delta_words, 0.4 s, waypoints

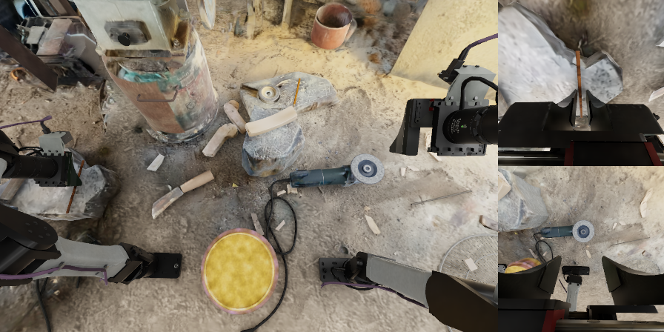R 353 410 197, 0 89 46, 100 1 -1, 87. L -552 628 185, 1 96 28, 100 0 -3, 19. Camera 704, -1 94 35, 100 1 0

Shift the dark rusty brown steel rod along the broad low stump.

R right 0 L right 5 up 15 near 8 tipnear 1 ccw 1 tipright 1 open 1
